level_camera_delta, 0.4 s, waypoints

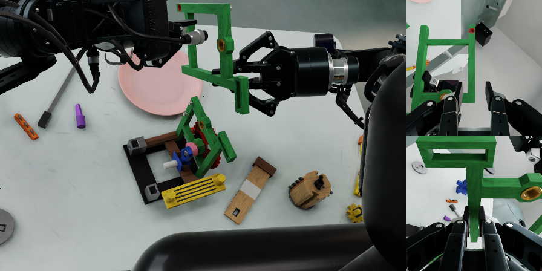R 179 549 407, -94 35 0, -26 -69 68, 14. L 100 455 445, 67 39 63, -25 -68 69, 37. Camera 857, 23 85 47, 96 -27 0

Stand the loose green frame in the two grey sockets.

R493497500500500501486 L500500500500500500501
